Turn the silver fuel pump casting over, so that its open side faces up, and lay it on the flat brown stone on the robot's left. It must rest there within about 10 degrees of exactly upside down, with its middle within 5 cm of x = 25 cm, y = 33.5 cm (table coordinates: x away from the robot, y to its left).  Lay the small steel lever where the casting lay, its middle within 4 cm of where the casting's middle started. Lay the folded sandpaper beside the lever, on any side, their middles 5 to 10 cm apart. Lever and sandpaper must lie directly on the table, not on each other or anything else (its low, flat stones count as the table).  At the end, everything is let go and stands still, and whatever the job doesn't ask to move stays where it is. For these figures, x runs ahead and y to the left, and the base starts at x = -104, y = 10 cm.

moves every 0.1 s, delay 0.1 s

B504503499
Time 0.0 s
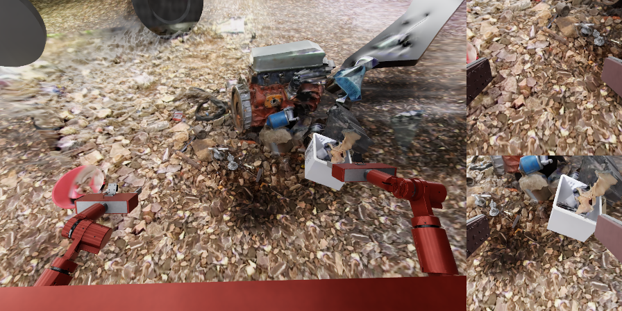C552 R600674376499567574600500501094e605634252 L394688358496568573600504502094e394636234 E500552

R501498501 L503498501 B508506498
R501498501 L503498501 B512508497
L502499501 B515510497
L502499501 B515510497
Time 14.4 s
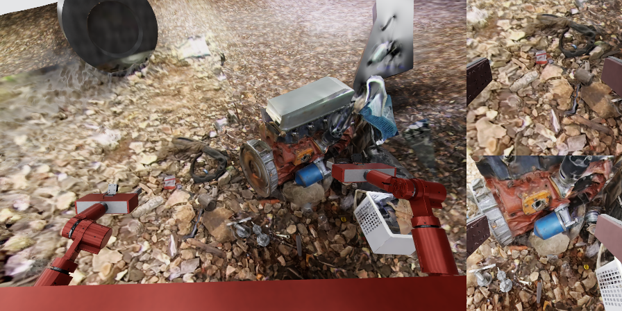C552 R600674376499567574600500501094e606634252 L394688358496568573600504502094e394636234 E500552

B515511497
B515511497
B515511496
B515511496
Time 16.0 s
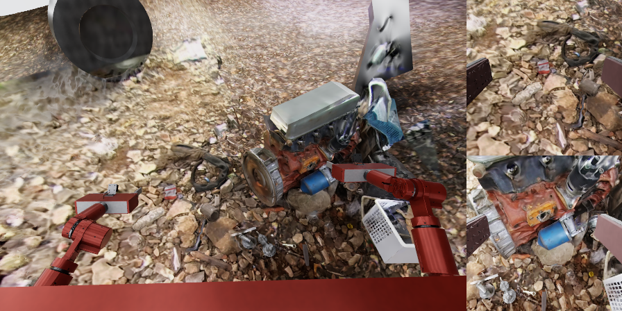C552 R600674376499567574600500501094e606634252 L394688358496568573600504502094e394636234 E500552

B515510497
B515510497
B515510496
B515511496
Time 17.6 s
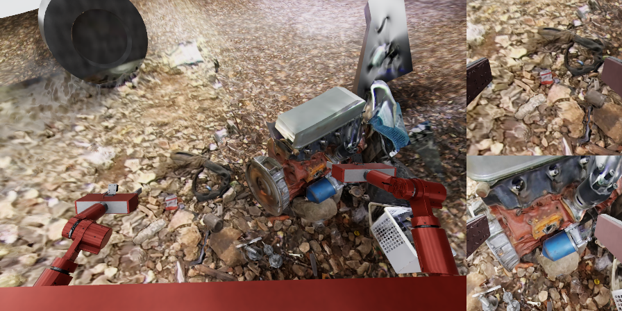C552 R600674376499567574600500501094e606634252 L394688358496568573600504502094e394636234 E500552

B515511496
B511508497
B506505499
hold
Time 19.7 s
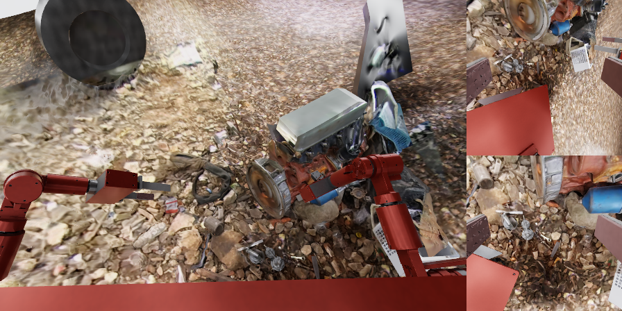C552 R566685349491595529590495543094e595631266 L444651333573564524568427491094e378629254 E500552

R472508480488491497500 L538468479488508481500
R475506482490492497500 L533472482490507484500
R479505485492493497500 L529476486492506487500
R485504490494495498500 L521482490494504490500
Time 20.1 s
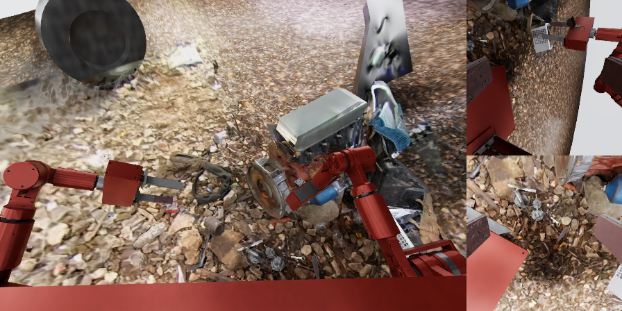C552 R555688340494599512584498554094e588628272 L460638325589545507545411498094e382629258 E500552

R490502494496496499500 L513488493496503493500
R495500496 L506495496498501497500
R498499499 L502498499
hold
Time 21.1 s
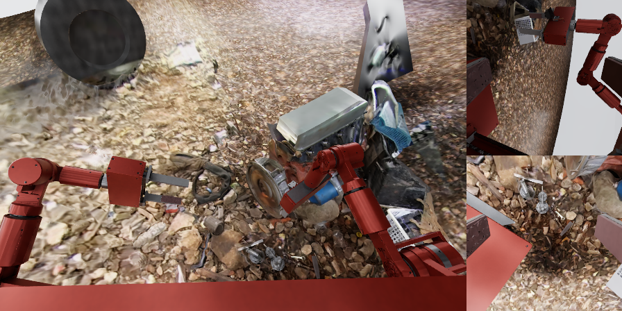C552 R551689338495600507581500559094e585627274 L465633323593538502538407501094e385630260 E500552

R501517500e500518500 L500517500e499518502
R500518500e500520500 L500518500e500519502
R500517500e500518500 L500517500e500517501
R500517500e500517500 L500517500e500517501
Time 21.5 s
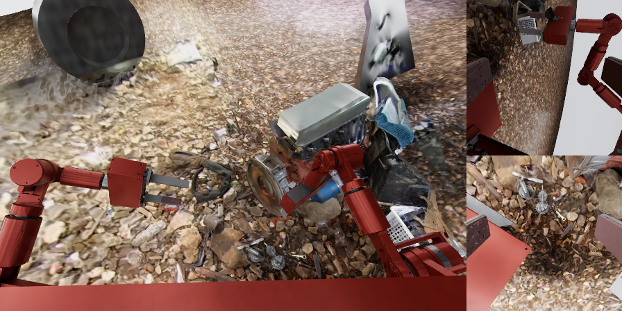C552 R551689338495600506581500559094e585626274 L465634323593538502538407501094e385629260 E500552

R500517500e500517500 L499517500e500517501
R500518500e500517500 L500518500e500517501
R500518500e500517500 L500518500e500517501
R500517500e500517500 L500517500e500517501
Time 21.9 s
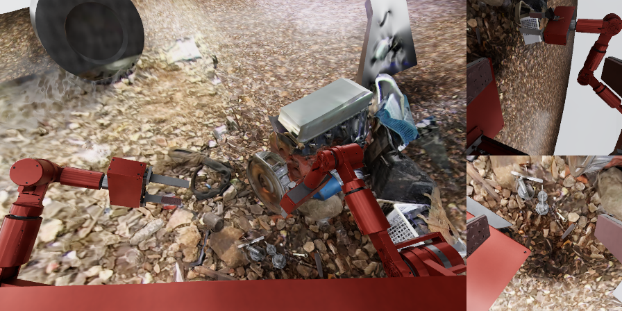C552 R551689338495600506581500559094e585626274 L465634323593537502537407501094e385629260 E500552

R500517500e500517500 L500517500e500517501
R500518500e500518500 L500517500e500517501
R500518500e500518500 L500517500e500517501
R500517500e500517500 L500518500e500517501
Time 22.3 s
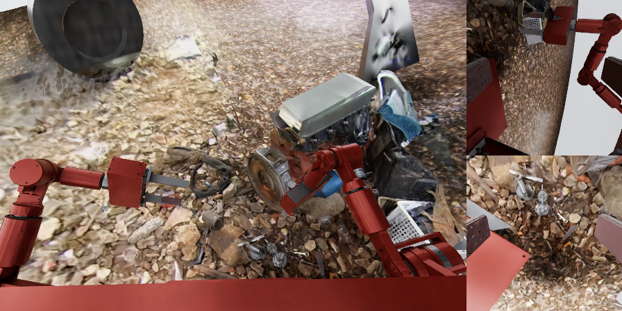C552 R551689338495600506581500559094e585626274 L465634323593537502537407501094e385629260 E500552

R500517500e500517500 L500518500e500517501
R500517500e500517500 L500517500e501517501
R500517500e500517500 L500517500e501517501
R500518500e500517500 L500517500e500517501
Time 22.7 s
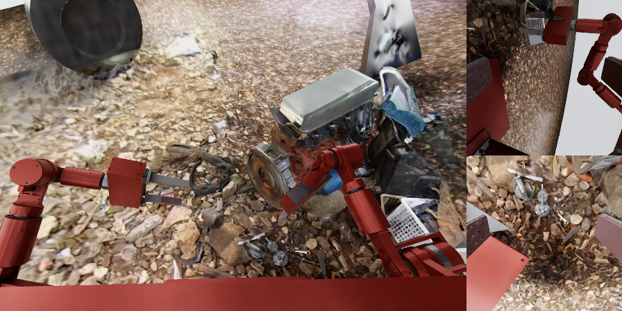C552 R551689338495600506581500559094e585626274 L465634323593537502537407501094e385630260 E500552

R500518500e500518500 L500517500e500517501
R500517500e500518500 L500517500e500517501
R500517500e500517500 L500518500e500517501
R500517500e500517500 L500518500e500517501
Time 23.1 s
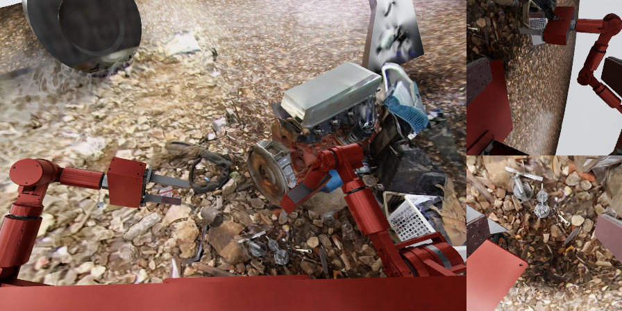C552 R551689338495600506581500559094e585626274 L465634323593537502537407501094e385630260 E500552

R500517500e500517500 L500517500e500517501
R500518500e500517500 L500517500e500517501
R500518500e500517500 L500517500e500517501
R500517500e500517500 L500517500e500517501
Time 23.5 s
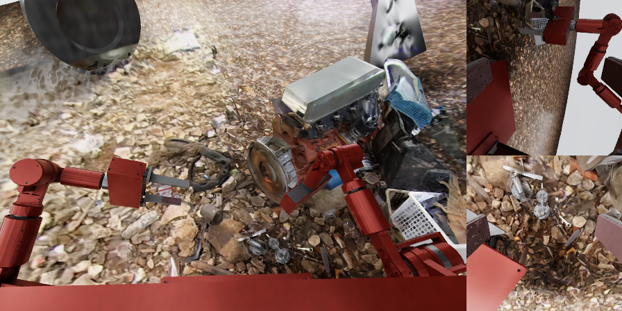C552 R551689338495600507581500559094e585626274 L465634323593537502537407501094e385629260 E500552

R500517500e500517500 L500518500e500517501
R500518500e500518500 L500518500e500517501
R500518500e500518500 L500517500e500517501
R500517500e500517500 L500517500e500517501
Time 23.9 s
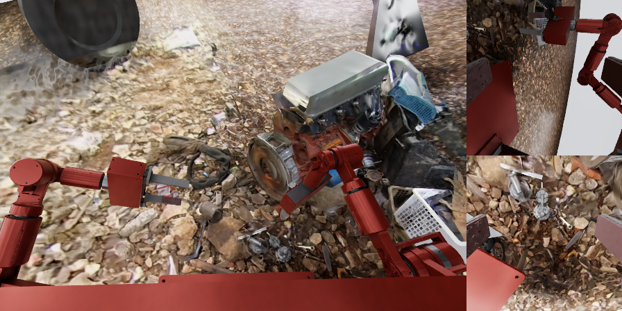C552 R551689338495600507581500559094e585626274 L465634323593537502537407501094e385629260 E500552

R500517500e500517500 L500517500e500517501
R500517500e500517500 L500517500e500517501
R500517500e500517500 L500518500e500517501
R500518500e500517500 L500518500e500517501
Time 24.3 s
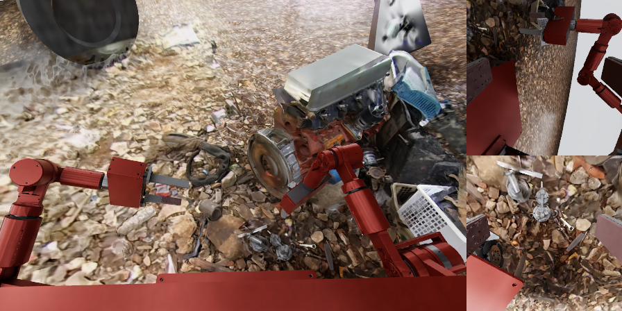C552 R551689338495600507581500559094e585626274 L465634323593537502537407501094e385630260 E500552

R500518500e500518500 L500517500e500517501
R500517500e500518500 L500517500e500517501
R500517500e500517500 L500518500e500517501
R500517500e500517500 L500517500e500517501
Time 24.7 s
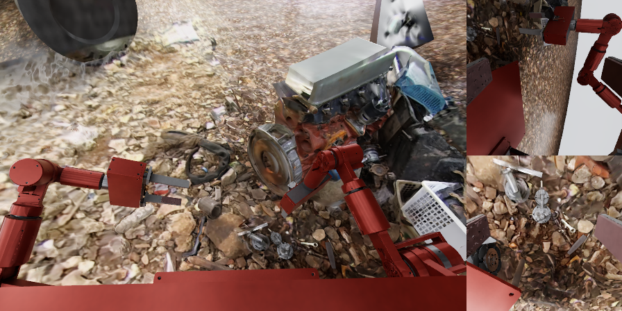C552 R551689338495600507581500559094e585626274 L465634323593537502537407501094e385629260 E500552

R500517500e500517500 L500517499e501517501
R500518500e500517500 L500518500e501517501
R500518500e500517500 L500517500e500517501
R500517500e500517500 L500517500e500517501
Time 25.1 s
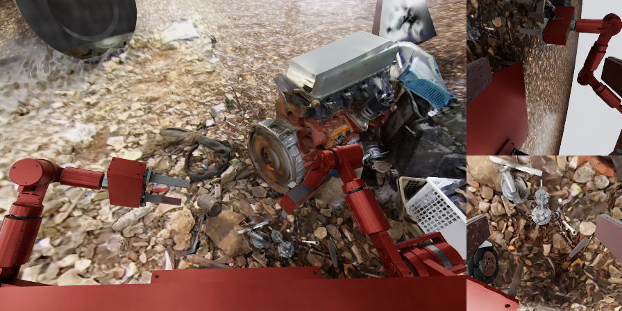C552 R551689338495600507581500559094e585626274 L465634323593537502537407501094e385629260 E500552

R500517500e500517500 L500518500e500517501
R500517500e500518500 L500518500e500517501
R500518500e500518500 L500517500e500517501
R500518500e500517500 L500517500e500517501
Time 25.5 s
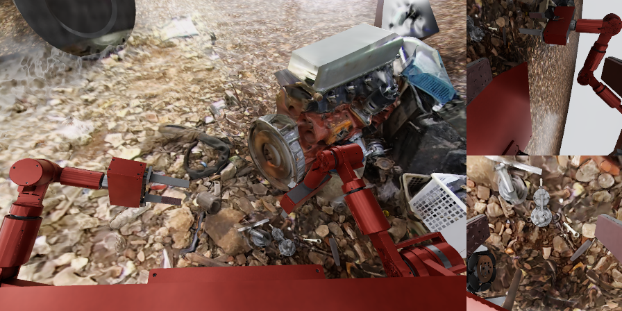C552 R551689338495600507581500559094e585626274 L465634323593537502537407501094e385629260 E500552

R500517500e500517500 L500518500e500517501
R500517500e500517500 L500517500e500517501
R500517500e500517500 L500517500e500517501
R500518500e500517500 L500518500e500517501
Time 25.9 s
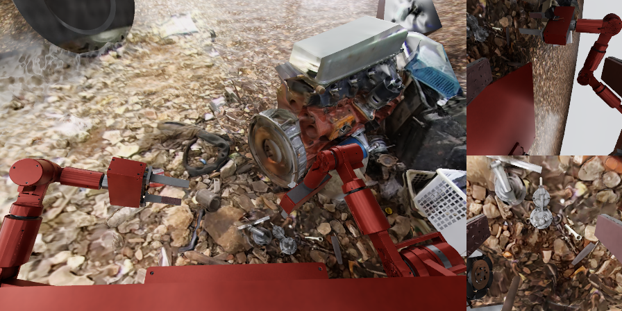C552 R551689338495600507581500559094e585626274 L465634323593537502537407501094e385630260 E500552

R500518500e500518500 L500518500e500517501
R500517500e500518500 L500517500e501517501
R500517500e500517500 L500517500e501517501
R501517500e500517500 L501517500e500517501
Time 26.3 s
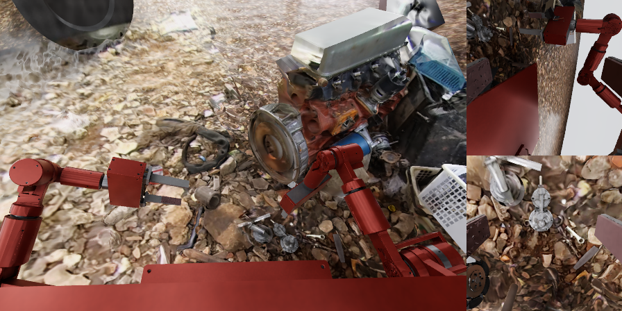C552 R551689338495600507581500559094e585626274 L465634323593537502537407501094e385629260 E500552

R501511500e500511500 L500511500e500511501
R500506500e500505500 L500506500e500505501
R499503500e500503500 L500503500e500503501
R500502500e500504500 L500502500e500504502
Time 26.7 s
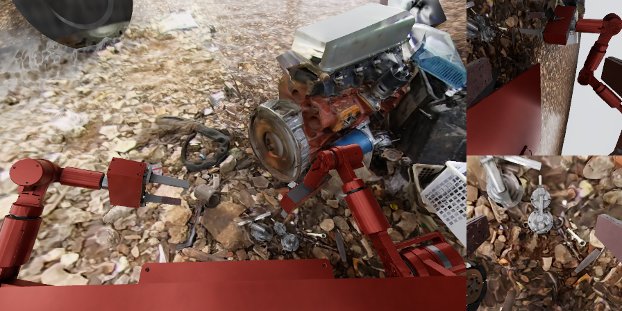C552 R551689338495600507581500559094e585627274 L465634323593537502537407501094e385630260 E500552

R500503500e500505500 L500503500e500504502
R500503500e500506501 L500503500e499505502
R500503500e500504500 L500503500e500504501
R500502500e500503500 L500503500e500503501
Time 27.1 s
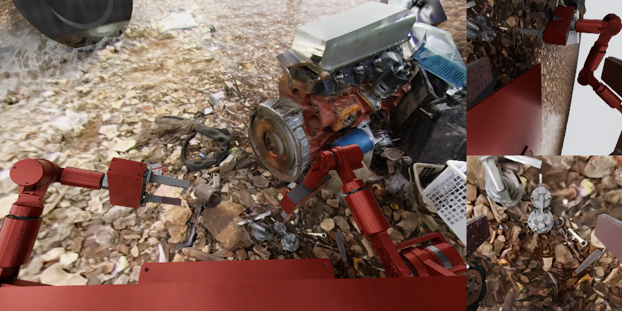C552 R551690337495600506581500559094e585627274 L465634323593537502537407501094e385630260 E500552

R500503500e500504500 L500503500e500504502
R500503500e500505501 L500502500e500505502
R500502500e500506501 L500503500e499505502
R500503500e500504500 L500504500e499504501
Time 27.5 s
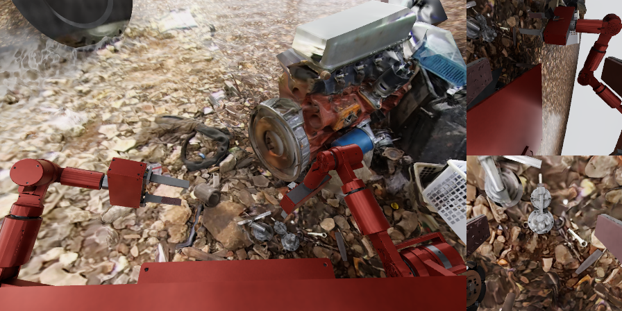C552 R551690337495600506581500559094e585626274 L465634323593537502537407501094e385629259 E500552

R500503500e500503500 L500503500e500503501
R500503500e500504500 L500503500e500504502
R500502500e500505501 L500502500e500505502
Re500505501 Le500504503
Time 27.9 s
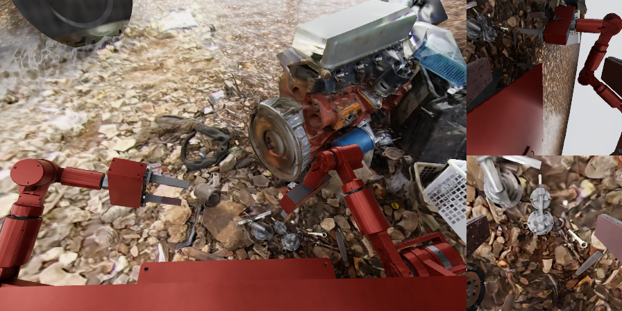C552 R551690338495600507581500559094e585626274 L465634323593538502537407501094e385629260 E500552

Re500502500 Le500502501
Re500500500 Le500500501
Re500500500 Le500500501
Re500500500 Le500500501
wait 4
R500508500e500507500 L500508500e500507501
R500515500e500514500 L500515500e500514501
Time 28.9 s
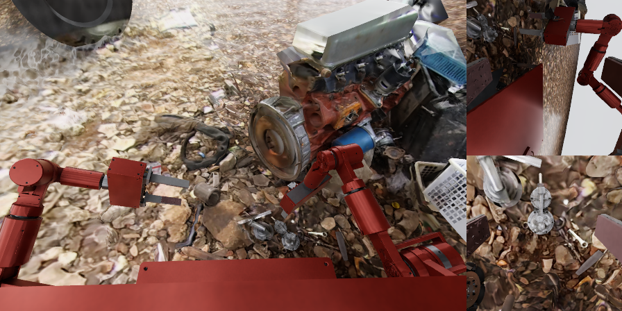C552 R551689337496600507581500559094e585627274 L465634323593537502537407501094e385630260 E500552

R500517500e500517500 L500518500e500517501
R500517500e500517500 L500517500e500517501
R500518500e500517500 L500517500e500517501
R500518500e500518500 L500517500e500517501
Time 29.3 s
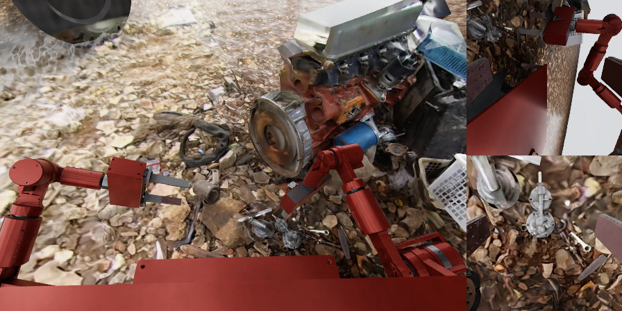C552 R551689338495600507581500559094e585627274 L465634323593537502537407501094e385630260 E500552

R500517500e499518500 L500517500e500517501
R500517500e499517500 L500518500e500517501
R499517500e500517500 L500518500e500517501
R500518500e500517500 L500517500e500517501
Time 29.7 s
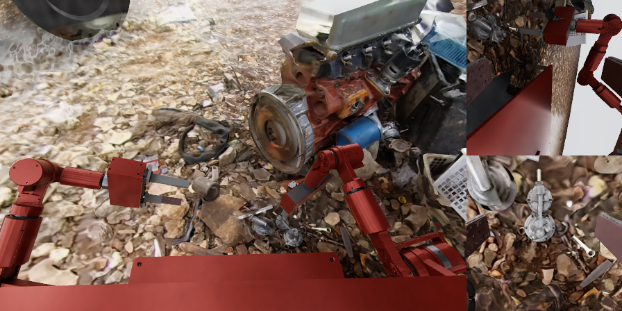C552 R551689338495600507581500559094e585626274 L465634323593537502537407501094e385629260 E500552

R500518500e500517500 L500517500e500517501
R500511500e500511500 L500511500e500511501
R500505500e500506500 L500506500e500505501
R500503500e500503500 L500503500e500503501
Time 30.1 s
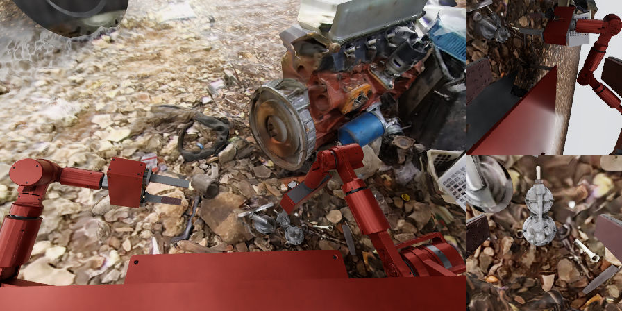C552 R551689338496600507581500559094e585627274 L465634323593537502537407501094e385630260 E500552

R500503500e500504500 L500502500e500504502
R500503500e500505501 L500503500e500505502
R500503500e500506501 L500503500e500506502
R500503500e500504500 L500503500e500504501
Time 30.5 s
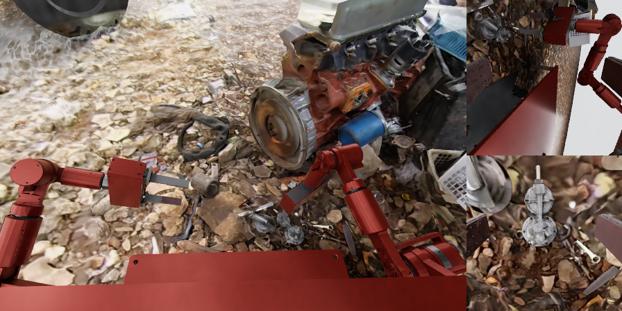C552 R551690338496600506581500559094e585626274 L465634323593537502537407501094e385629260 E500552

R500502500e500503500 L500503500e500503501
R500503500e500504500 L500503500e500504502
R500503500e500505500 L500503500e499504502
R500502500e500506501 L500503500e499505502
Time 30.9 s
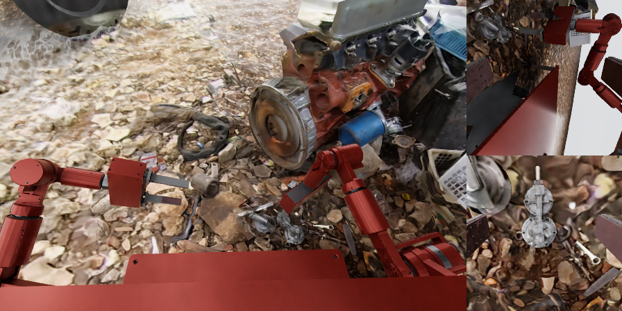C552 R551690338495600507581500559094e585626274 L465634323593537502537407501094e385629260 E500552

R500503500e500504500 L500503500e500504502
R500503500e500504500 L500502500e500503502
R499503500e500504500 L500503500e500504502
R500503499e500505500 L500503500e500505502
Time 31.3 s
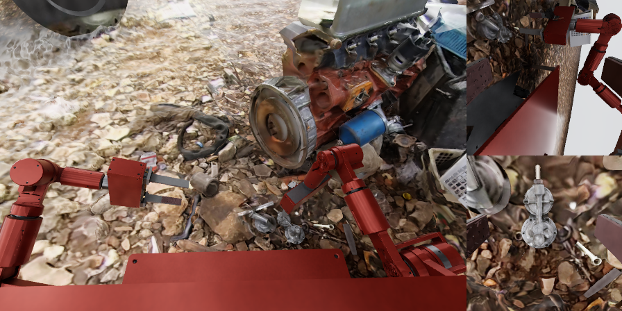C552 R551690338496600507581500559094e585627274 L465634323593537502537407501094e385630260 E500552

R500503499e500506500 L500503500e499505502
R500504500e500504500 L500503500e500504502
R500503500e500503500 L500503500e500503502
Re500503501 L500502500e500503502
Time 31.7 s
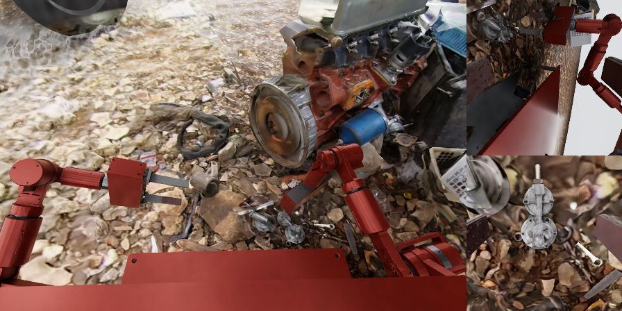C552 R551689338496600507581500559094e585627274 L465634323593537502537407501094e385630260 E500552

Re500503501 Le500503502
Re500503501 Le499502502
Re499503501 Le499502502
Re499503501 Le500502502
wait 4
R499504501500498500500
R498507501500495500500
R498513501500490500484
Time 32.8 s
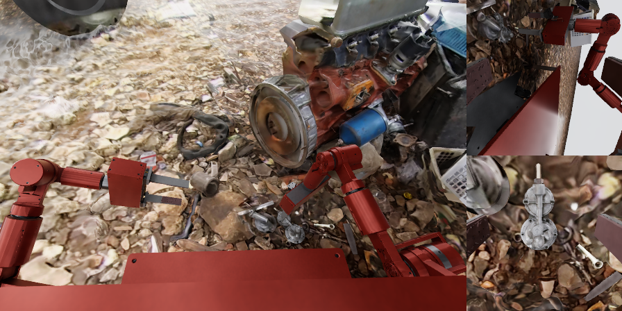C552 R551691338495600507580500561094e585627274 L465634323593537502537407501094e385630260 E500552

R497519501500485500484
R496525502500484500482
R496529503500484500486
R497526502500490500500
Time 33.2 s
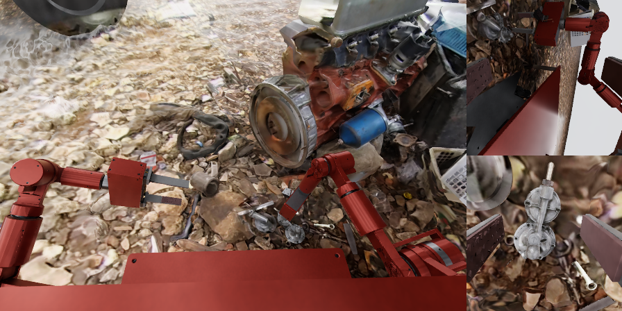C552 R549700338494600505564500577066e585626275 L465634323593537502537407501094e385630260 E500552

R498523502
R499518501
R498514500
R499510500
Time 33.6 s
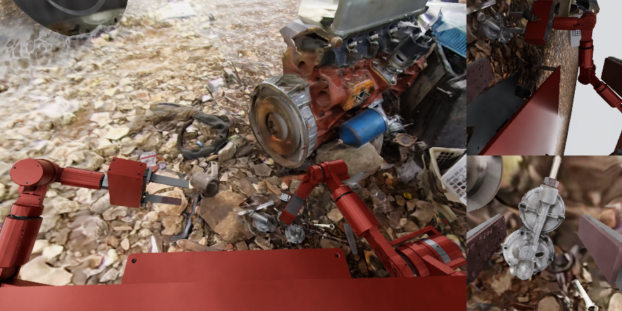C552 R549710339494600505560500580064e585626276 L465634323593537502537407501094e385630260 E500552

R500506500
R500502501
hold
hold
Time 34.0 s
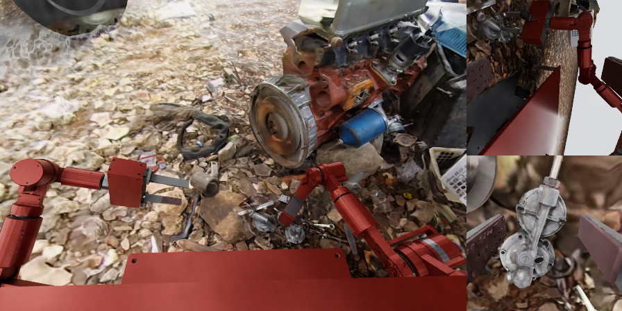C552 R549712339494600505560500580064e584626276 L465634323593537502537407501094e385630260 E500552

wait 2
R499502500
R499504500
R499505500
R499504500
R499503501
